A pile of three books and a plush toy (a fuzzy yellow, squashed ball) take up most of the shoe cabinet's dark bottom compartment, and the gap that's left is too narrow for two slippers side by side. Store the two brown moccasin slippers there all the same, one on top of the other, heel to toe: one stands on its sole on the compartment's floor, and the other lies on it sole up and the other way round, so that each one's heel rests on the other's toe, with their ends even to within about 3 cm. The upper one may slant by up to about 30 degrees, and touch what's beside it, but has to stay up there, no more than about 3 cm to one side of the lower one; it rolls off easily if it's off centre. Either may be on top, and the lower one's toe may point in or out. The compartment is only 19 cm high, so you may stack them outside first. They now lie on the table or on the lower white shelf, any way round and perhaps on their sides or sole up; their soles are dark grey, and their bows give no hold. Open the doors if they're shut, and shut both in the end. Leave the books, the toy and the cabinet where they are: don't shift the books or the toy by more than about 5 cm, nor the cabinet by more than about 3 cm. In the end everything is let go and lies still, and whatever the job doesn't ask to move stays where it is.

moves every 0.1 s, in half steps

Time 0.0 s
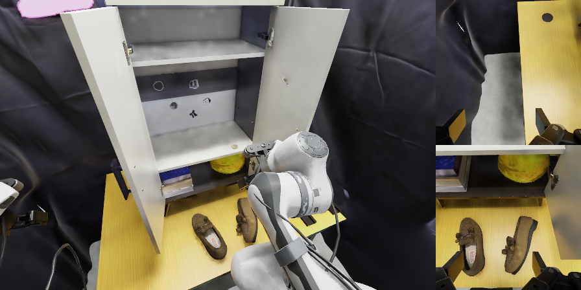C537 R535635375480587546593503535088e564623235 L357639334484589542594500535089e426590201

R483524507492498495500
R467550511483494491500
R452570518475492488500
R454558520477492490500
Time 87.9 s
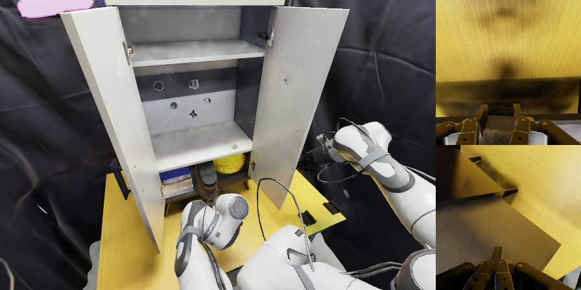C537 R585649410439575525559564451000e599596275 L499692394478578558406499466038e475610248

hold
hold
hold
hold
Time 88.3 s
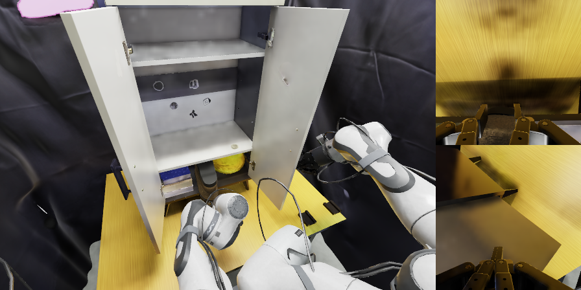C537 R585649410439575525559564451000e599596275 L499692394479579558406500466038e474609248

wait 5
L495504512
L490506525
L487508537
L486508547500498500500
L492506553
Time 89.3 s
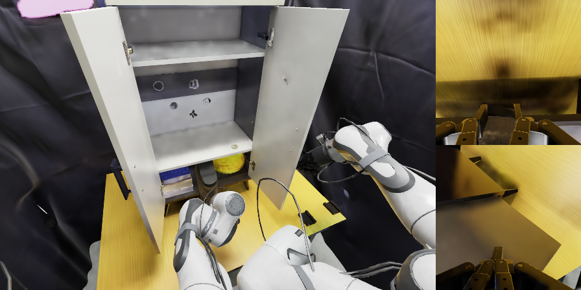C537 R585649410439575525559564451000e599596275 L496693396477579557406498465038e475609251

L497502556
L501500556
L501498556
L497498558
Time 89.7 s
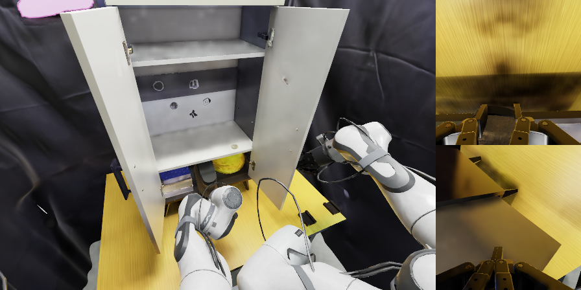C537 R585649410439575525559564451000e599596275 L494694402477579556407498464038e475610257

L495498560
L495498560
L495498560
L497498560
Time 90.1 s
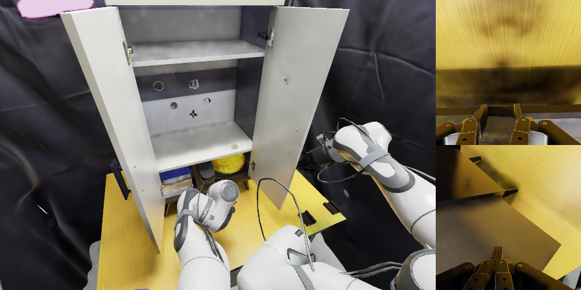C537 R585649410439575525559564451000e599596275 L492694409477579556407499464038e475610262

L497498560
L497498562
L497498562
L497498562
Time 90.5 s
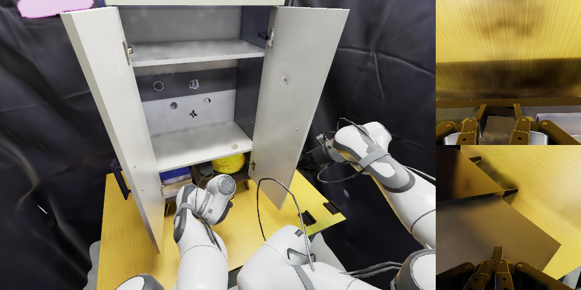C537 R585649410439575525559564451000e599596275 L490694415478580556407499464038e475611268

L495498562
L495500562
L495500560
L500500552
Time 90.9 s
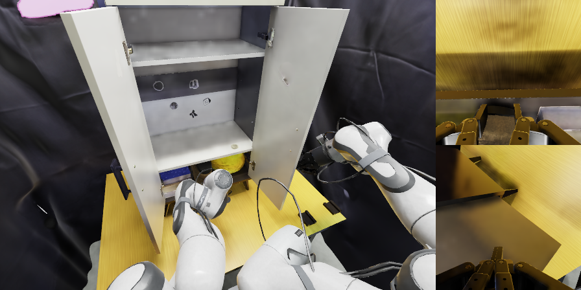C537 R585649410439575525559564451000e599596275 L488693421478580556407499464038e474611273

L500500548
L503502542
L501502540
L501502540
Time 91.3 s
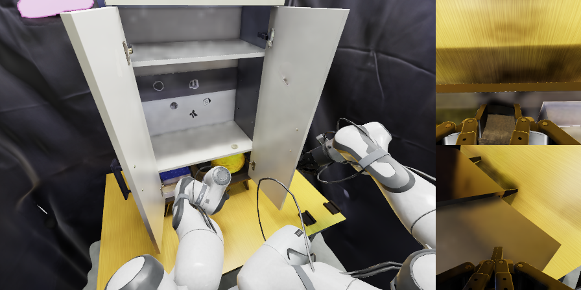C537 R585649410439575525559564451000e599596275 L487693424479580556407500464038e474611276

L499504542506502502500
L499504542506500502500
L499504538506500502500
L501504532506500504500
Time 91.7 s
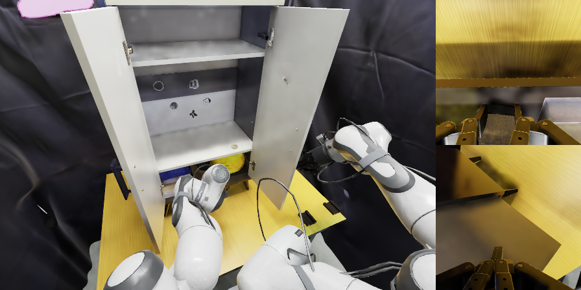C537 R585649410439575525559564451000e599596275 L486693426479580556407500464038e473611278

L504504528506502504500
L504504524504502504500
L504504522
L504504522
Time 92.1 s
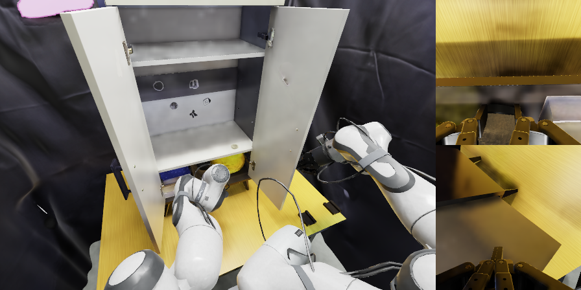C537 R585649410439575525559564451000e599596275 L487693427479580556406500465038e473612279

L502504520
L501504516
L499504508
Le506514497
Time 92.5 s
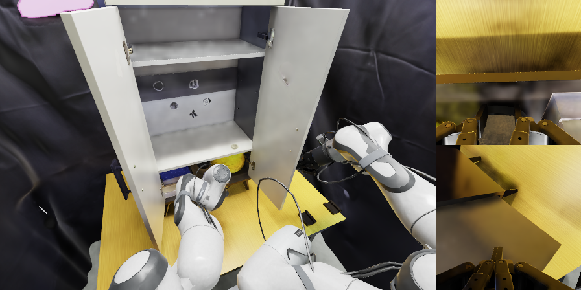C537 R585649410439575525559564451000e599596275 L487694430478579558406499465038e474615281

Le504508494
L498498496
L496494496
L497494494
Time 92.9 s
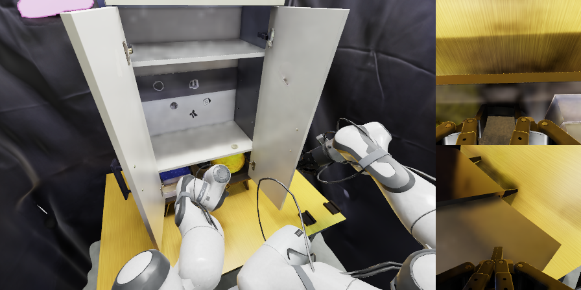C537 R585649410439575525559564451000e599596275 L487694430478579558406500465038e474616281

L499494494
L499496494
L499496494
L498498496
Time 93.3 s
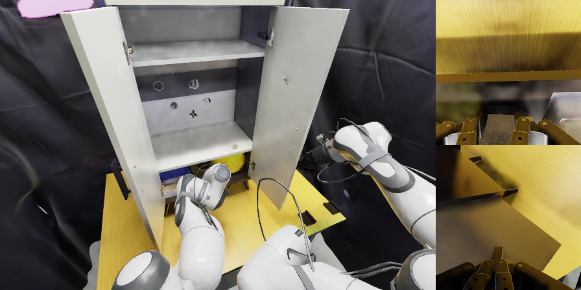C537 R585649410439575525559564451000e599596275 L487693430478579557406499465038e474616280

L498502496
L498502496
L498504498
L498504498
L507498468
L517492441
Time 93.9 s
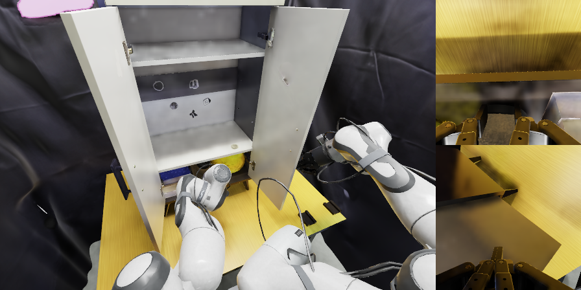C537 R585649410439575525559564451000e599596275 L487693429478579558406499465038e475616279

L520490433
L523486418500498498491
L522484407500496496491
L513488419499496494492
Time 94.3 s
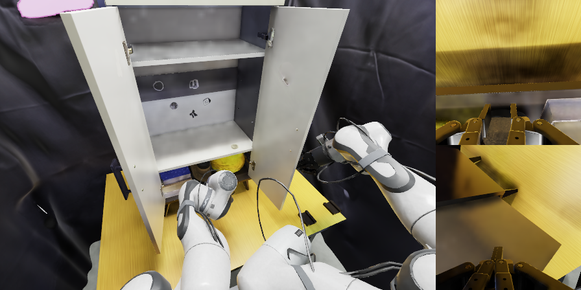C537 R585649410439575525559564451000e599596275 L492690419477577559406498467029e476614269

L497482413497492492472
L483478410493490489471
L472472403491488487472
L477482420491490487482
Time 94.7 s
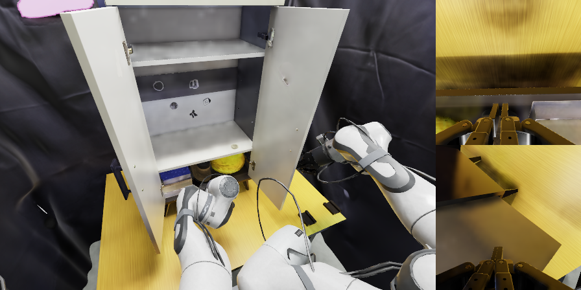C537 R585649410439575525559564451000e599596275 L491685409477577559407500464004e476611259

L475484414489490485493
L471486409489488483500
L468482401489488483500
L475490416489490485500
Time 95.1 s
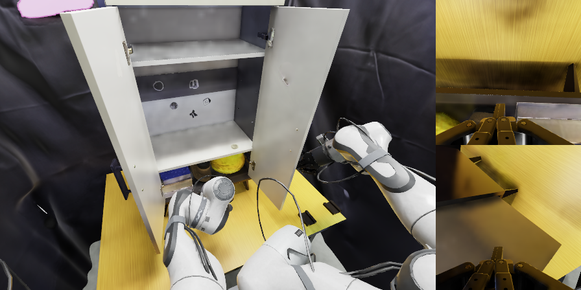C537 R585649410439575525559564451000e599596275 L487680399478579557409503460000e472605249

L475492412489490485500
L471492409489490485500e455450436
L466488401489488485500
L473496417489490487500
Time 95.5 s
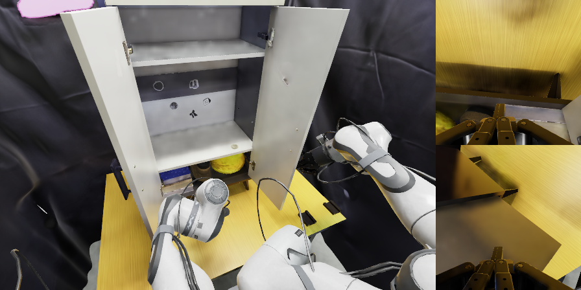C537 R585649410439575525559564451000e599596275 L483675388480582554411507456000e468600240

L473496413489492485500
L469498413489490485500
L464494405489490483500
L470502421489492487500
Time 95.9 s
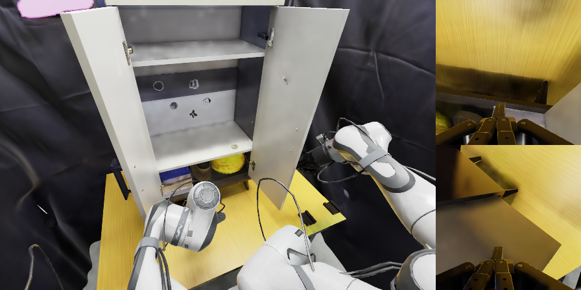C537 R585649410439575525559564451000e599596275 L480671377483584551413512452000e461596230

L469502417489492487500
L467502415489490485500
L461498409489490485500
L468504423491492487500
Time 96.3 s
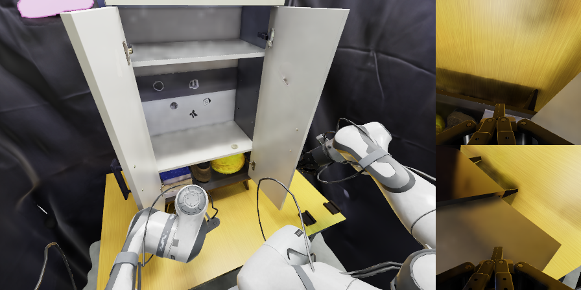C537 R585649410439575525559564451000e599596275 L476667366488587548415516450000e454594220

L464504421491492487500
L460502420491490487500
L453496412491490487500
L460498428493492491500
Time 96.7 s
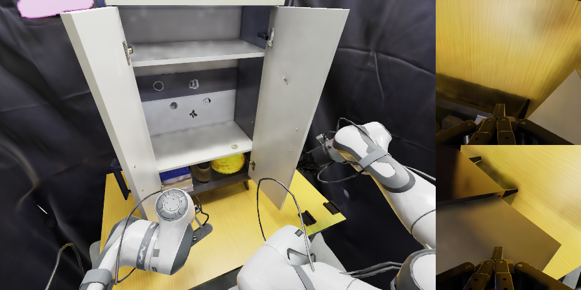C537 R585649410439575525559564451000e599596275 L472664356495590544418521447000e444592212

L456498426495492492500
L452496424495490492500
L445494415495488490500
L451498432497490492500
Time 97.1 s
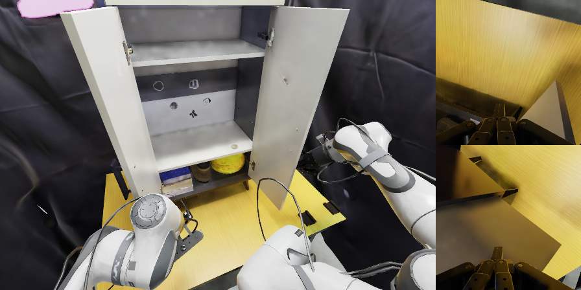C537 R585649410439575525559564451000e599596275 L468661347500591541420525445000e437594204

L443498431497490490500
L435498430495490490500
L426494426493490485500
L437498441495490490500
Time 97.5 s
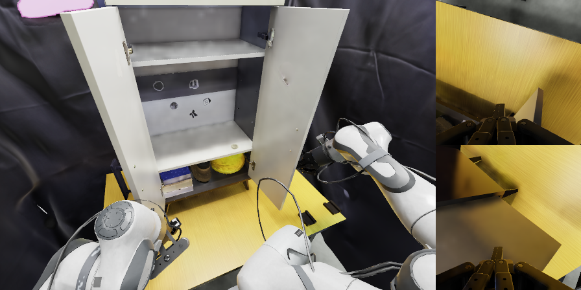C537 R585649410439575525559564451000e599596275 L462658336508592538424530442000e427600194

L430500446495492490500e458568444
L420504449495492488500e464574447
L406502448495492486500
L421504459497494490500
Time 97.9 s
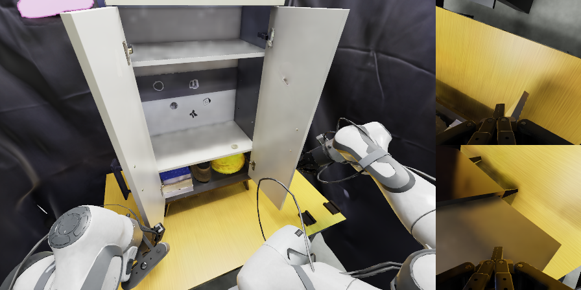C537 R585649410439575525559564451000e599596275 L453655328517592535429536439000e420607187

L414508473499492488500
L403510484499490488500
L386510491497490488500
L402514494497490494500
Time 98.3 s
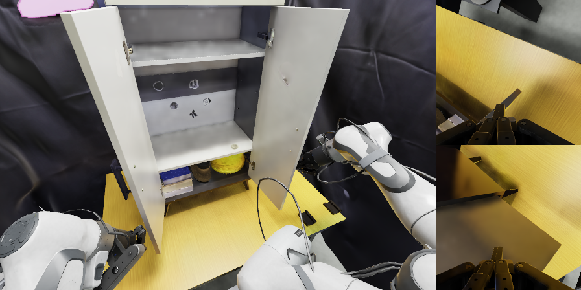C537 R585649410439575525559564451000e599596275 L443653326528590535435544438000e417613184

L412512521499488492500
L418510547501486488500
L416510565501484486500
L431514559499486492500e542426548
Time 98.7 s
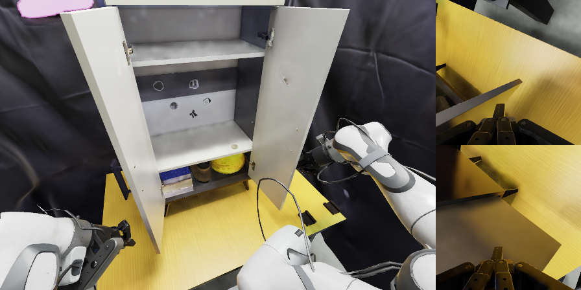C537 R585649410439575525559564451000e599596275 L435651330535585538443552437000e419612185

L455518560497488492500e530412555
L475516562499490492500
L485512561499490492500
L487510557499492494500
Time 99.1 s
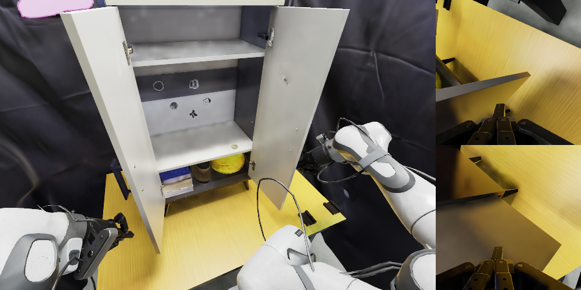C537 R585649410439575525559564451000e599596275 L432651336540582541449557436000e421604189

L488508551496492496500
L488510545496494498500
L487510541496494498500
L487512539496494498500
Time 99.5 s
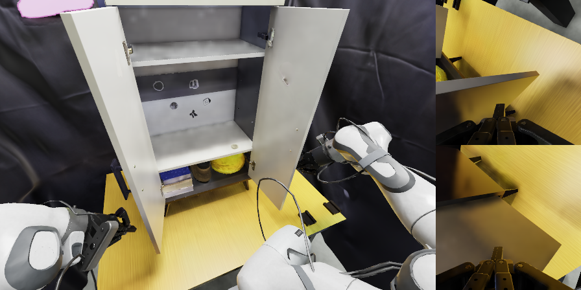C537 R585649410439575525559564451000e599596275 L433650341544579542453560436000e420598193

L485512539496494500500e484440543
L485512539496494500500e482442543
L487512531496494502500
L492514523
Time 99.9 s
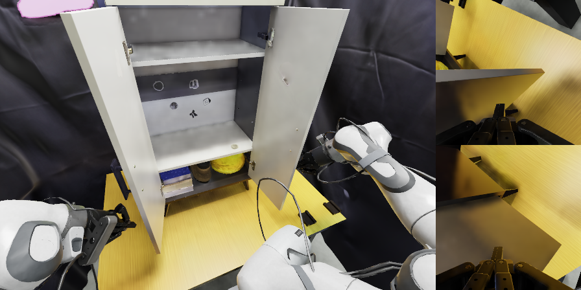C537 R585649410439575525559564451000e599596275 L432650344545578543456562435000e419594196

L494516520498498504500
L493516515498498506500
L493516515498498506500
L493514511498498506500
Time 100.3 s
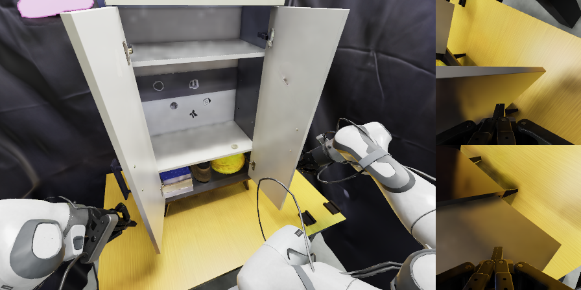C537 R585649410439575525559564451000e599596275 L432650345545578543456561434000e418592197

L495512508
L496508504
L498504502
hold
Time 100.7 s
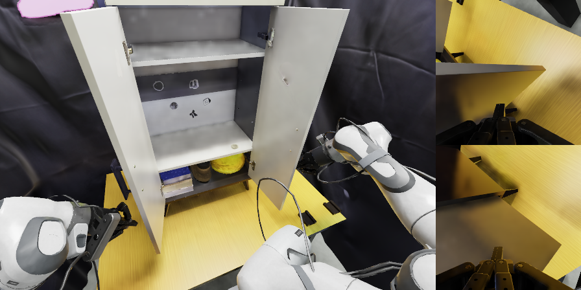C537 R585649410439575525559564451000e599596275 L432652346544579543456560434000e418590199

L496500498
L494500498
L494500498
L496500498
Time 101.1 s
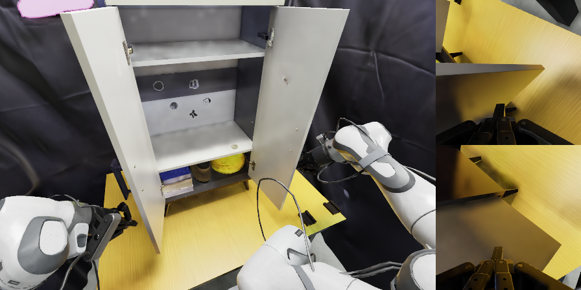C537 R585649410439575525559564451000e599596275 L432652346543580542455560434000e418589199

L496498498
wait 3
R473500488500500502500 L526498504500500498500
R446500475498498504500 L555496511500504498500
R425500464 L579496515500506498500
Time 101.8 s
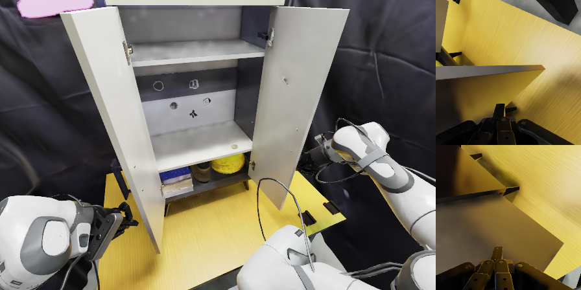C537 R583649409439575525559564451000e599596275 L432652346542580543454559434000e418590199

R409498454498500506500 L601494520502508496500
R406498450498502506500 L608496525500508494500
R408498452498506506500 L608500527501510492500
R399500458498506506500 L610500533501510492500
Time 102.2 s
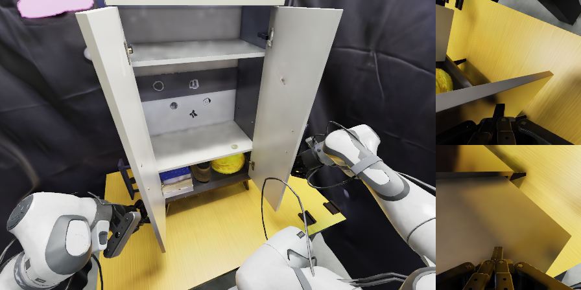C537 R570649404436574522560565453000e596597269 L446651349543580543450560438000e416587201

R391500463497508508500 L611500539501510492500
R390500467499508508500 L611500541501508492500
R388500477499508508500 L610500549501508492500
R387500485500510506500 L608502555503508492500e488426601
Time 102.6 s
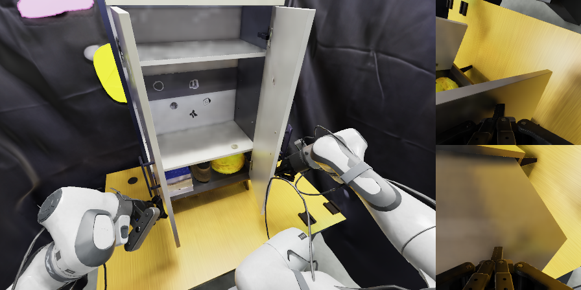C537 R558649401435572523558567454000e594599265 L457650353544579543448562441000e415581207

R389500489500510506500 L604502559503508492500e489428607
R390500499500510506500 L601504565503506492500
R389502505500512506500 L598504572505506492500
R395502509500512506500 L592506574505506492500
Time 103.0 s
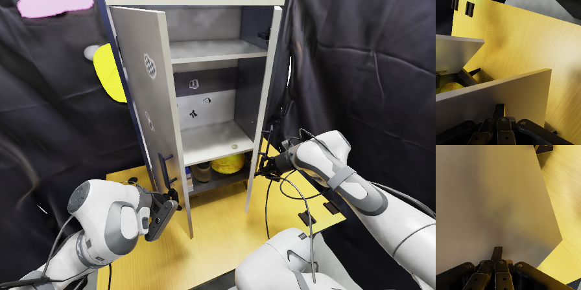C537 R544648401434571525556569454000e594600264 L468650360544577545447563444000e415573218

R394502519500512506500 L588506579507506491500
R393502527500510506500 L579506587507504493500
R399504534500510506500 L571508590507504493500
R406506540500512506500 L564508598509502493500e494460650
